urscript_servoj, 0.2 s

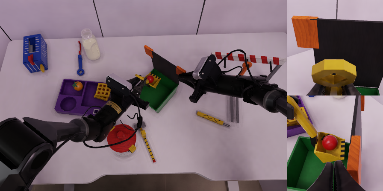R joints 7 102 -51 -85 -43 49, 386 -100 171, 45 76 -47, 86 -51 -1, 0. L joints -35 109 -41 -1 -52 0, 387 31 158, 80 -57 -21, -58 -82 1, 14. Camera -6 7 850, 44 2 -90, -1 -100 -3
servoj([0.1167, 1.7875, -0.8974, -1.4773, -0.7500, 0.8598]) # right
rq_move(255) # right
servoj([-0.6185, 1.8950, -0.7122, -0.0224, -0.9099, 0.0081]) # left
rq_move(220) # left

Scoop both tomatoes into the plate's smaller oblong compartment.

servoj([-0.6234, 1.8813, -0.7084, -0.0171, -0.9188, 0.0021]) # left
rq_move(255) # left
